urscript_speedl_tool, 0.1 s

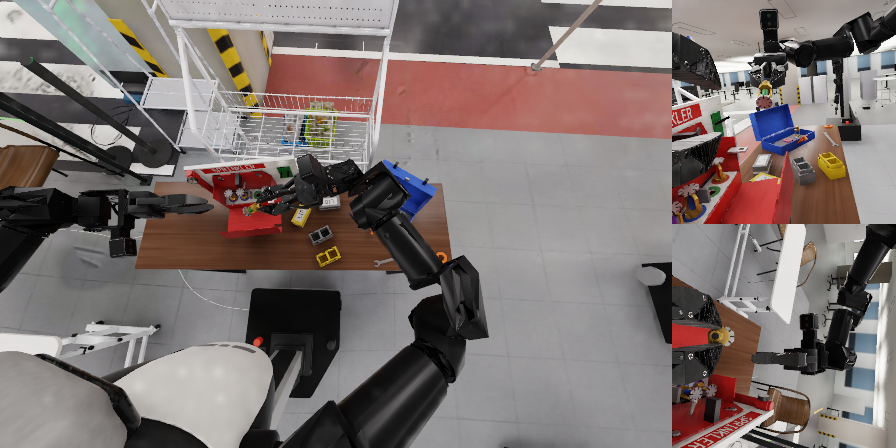R -197 528 192, -94 30 -19, -22 -8 97, 15. L -354 547 202, 97 21 13, -22 97 6, 47. Camera 854, 0 97 26, 100 0 0

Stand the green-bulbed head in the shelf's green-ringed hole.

speedl(in_tool([-0.022, 0.079, 0.086, -0.35, 0.55, 0.32]), a=5) # right
rq_move(255) # right
speedl(in_tool([-0.036, 0.019, -0.001, 0.60, -0.07, -0.31]), a=5) # left
rq_move(133) # left
